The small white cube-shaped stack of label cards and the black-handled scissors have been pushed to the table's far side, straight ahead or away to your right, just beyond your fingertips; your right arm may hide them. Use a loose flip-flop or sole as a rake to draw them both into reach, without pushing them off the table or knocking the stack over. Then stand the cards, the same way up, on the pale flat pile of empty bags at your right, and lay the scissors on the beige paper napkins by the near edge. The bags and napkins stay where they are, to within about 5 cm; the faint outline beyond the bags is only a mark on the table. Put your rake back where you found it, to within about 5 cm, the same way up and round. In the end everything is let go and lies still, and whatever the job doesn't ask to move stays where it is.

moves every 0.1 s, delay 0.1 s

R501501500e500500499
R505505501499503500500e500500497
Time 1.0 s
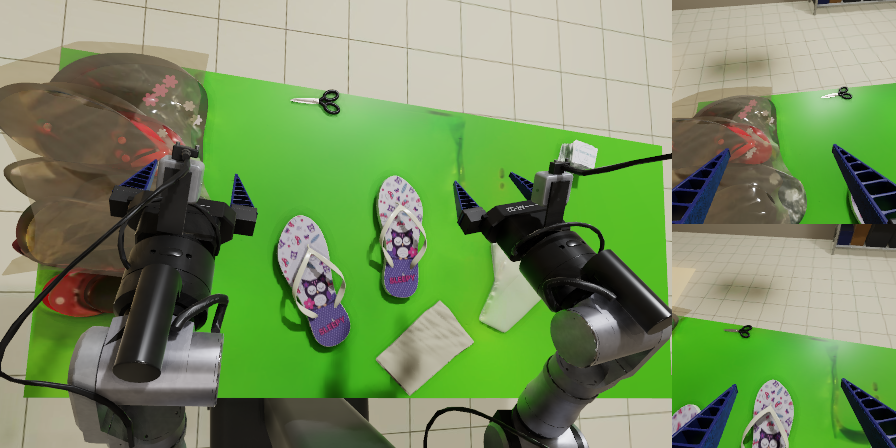C574 R596651293484559579598500520104e611646188 L485651288509557582599501488103e479647181

R511511501499507500500e501501494
R516518501499511500500e501501489
R521523500498513500500e501501487
R523525498498514500500e501501486
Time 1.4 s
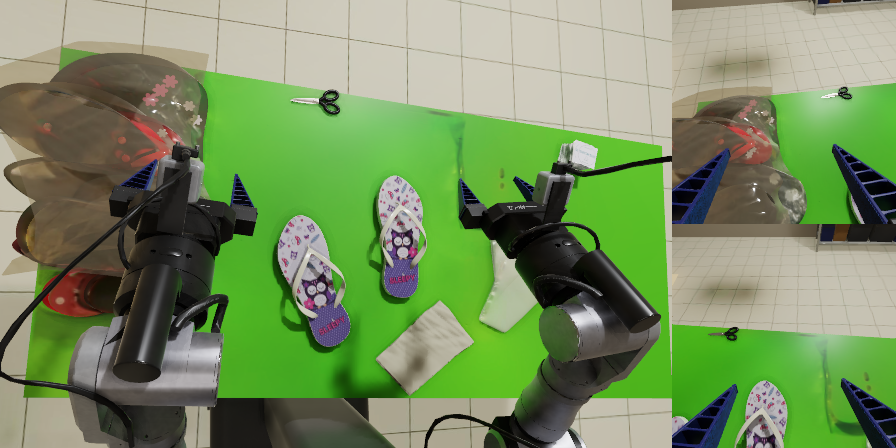C574 R602656293494559580600500507104e611646185 L485651288509557582599501488103e479647181

R527527496499516499500e502501483
R528529494501516498500e502500480
R527530491502515497500e501500478
R525530488502514496500e501499478
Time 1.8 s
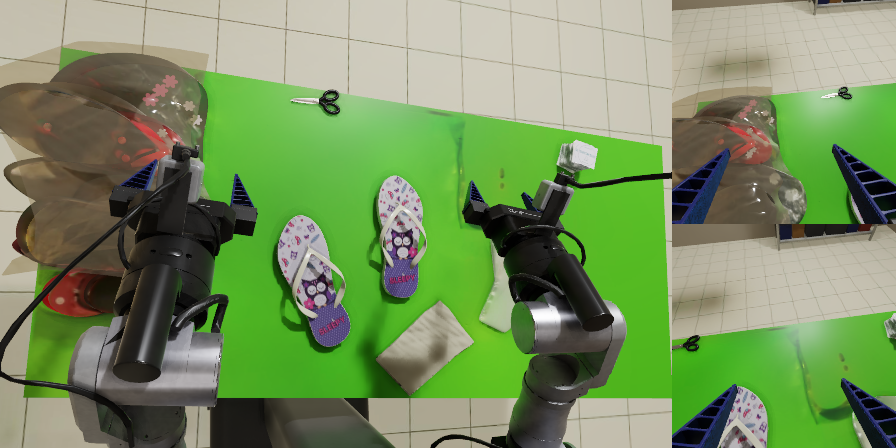C574 R614666292514558580599499483104e611646178 L485651288509557582599501488103e479647181

R522527487503513495500e501498478
R517525485505510495500e501497476
R510524483506507495500e500496474
R504524481506504495500e500495474
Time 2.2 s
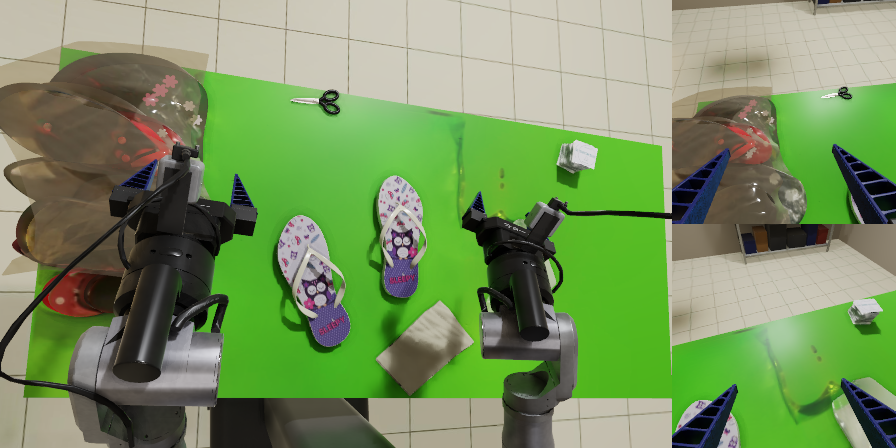C574 R623675286533550580593494465104e611645168 L485651288509557582599501488103e479647181

R495522481506500495500e500494475
R487523480505497496500e499493476
R479523479504494497500e499493476
R472524477503492499500e499492477
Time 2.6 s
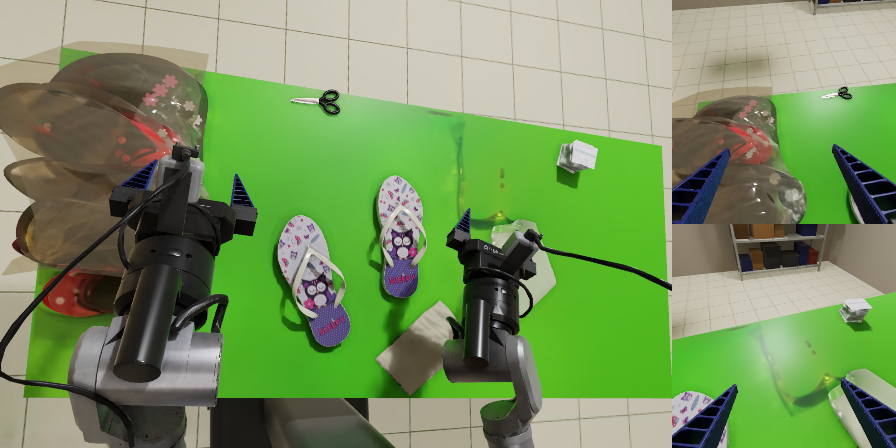C574 R620683279536539585593492464104e611643158 L485651288509557582599501488103e479647181

R467524476502490501500e498491478
R463525474501489501500e498491479
R462525472499489502500e498491481
R460525471498488503500e498491483
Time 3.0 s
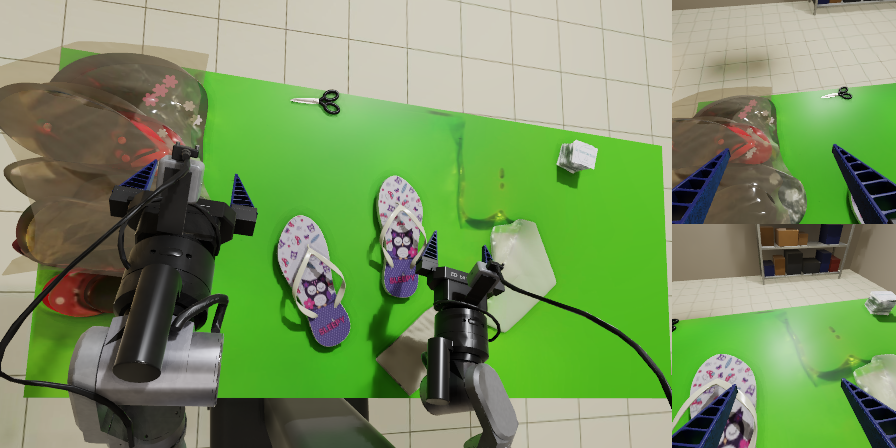C574 R606692270523536590597494477104e610639149 L485651288509557582599501488103e479647181

R463521472498489503500e499492485
R467520473497491503500e499493488
R473516478497492503500e499494490
R480512483497494503500e499495492
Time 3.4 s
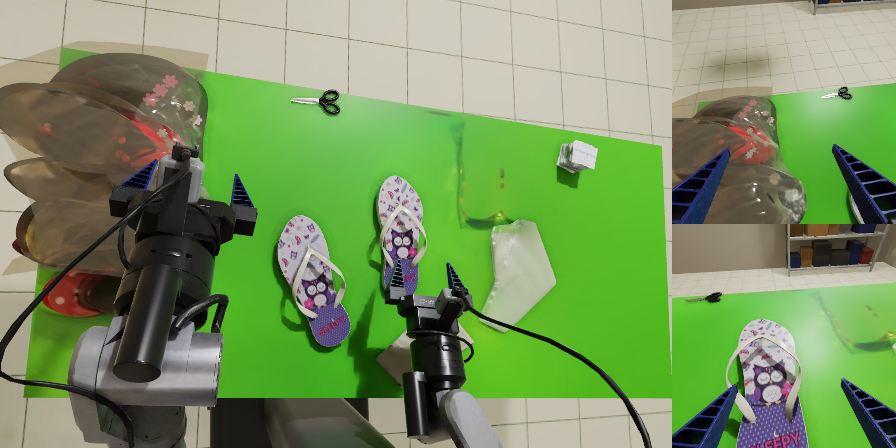C574 R591699261508539592600498492104e609637144 L485651288509557582599501488103e479647181

R489507489498497502500e500497495
R495504495e500499498
R499502498
hold
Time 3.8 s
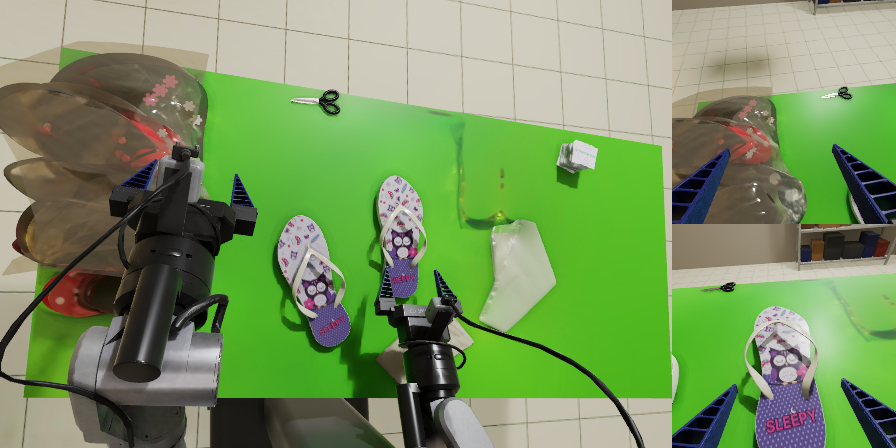C574 R587702257504541591600500496104e609635142 L485651288509557582599501488103e479647181

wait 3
R499505499500499500500
R499508500500498500500
R500514503500496499500e520506516
R500518507500496499500e523509523
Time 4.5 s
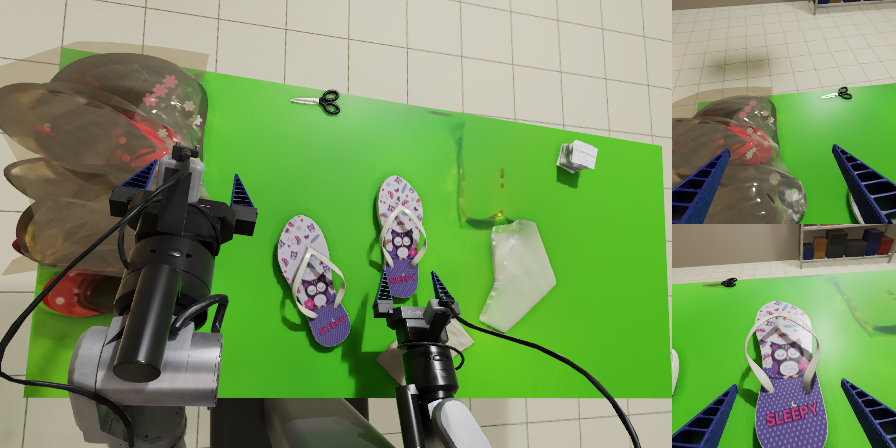C574 R587705257502541591600501498104e610636143 L485651288509557582599501488103e479647181

R498521509500496499500
R497522510501496500500
R499518510
R499513509
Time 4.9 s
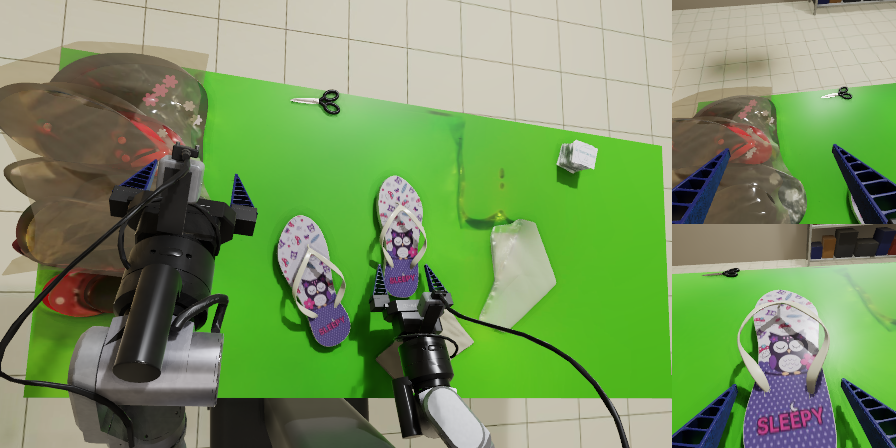C574 R587713260497541591600501503104e616639152 L485651288509557582599501488103e479647181

R498507507e506504515
R499503505e507503512
R499501503500500500460
R499500501500500500460
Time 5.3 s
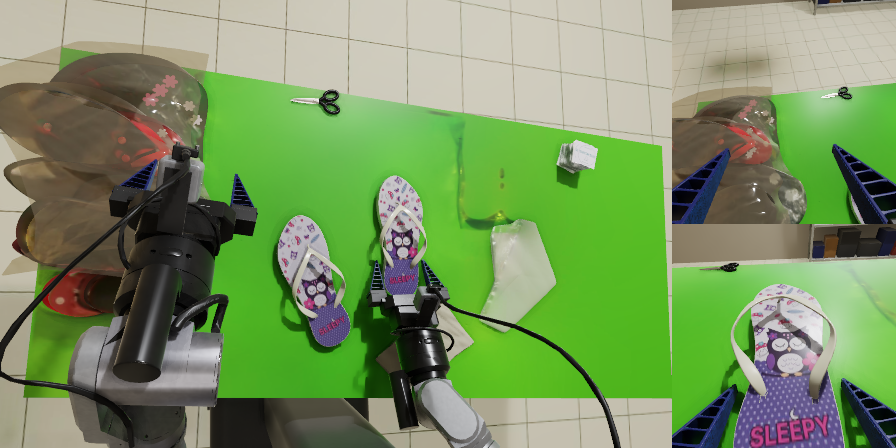C574 R587716262497541591600500503097e618641157 L485651288509557582599501488103e479647181

R500500501500500500460
R500499501500500500460
R499499501500500500460
R500500501500500500460
